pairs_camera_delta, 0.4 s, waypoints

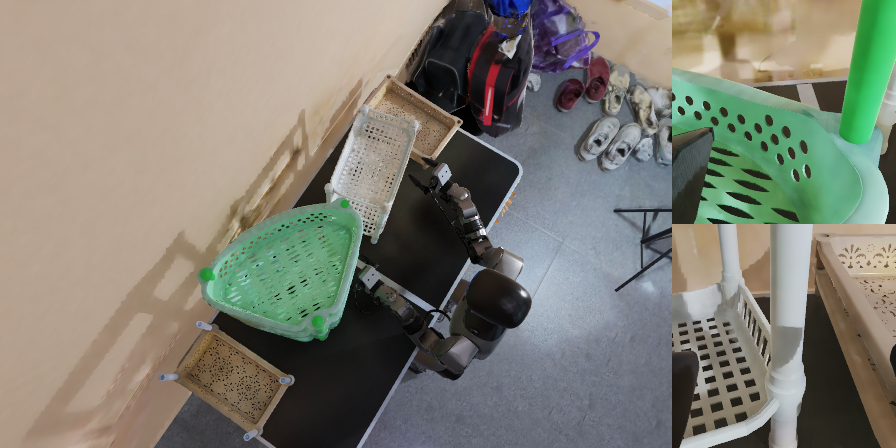R 266 -184 1655, -77 -58 27, 63 -74 23, 72. L 37 122 1534, -75 -57 34, 66 -72 22, 72. Camera 1669, 0 -28 -96

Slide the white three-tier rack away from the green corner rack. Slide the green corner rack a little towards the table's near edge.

R: position x=-8 y=+3 z=-4 rotation rx=+0.9 ry=-1.2 rz=+0.4 grip=-1 | L: position x=+8 y=-17 z=+0 rotation rx=+0.7 ry=+0.0 rz=+1.1 grip=-1
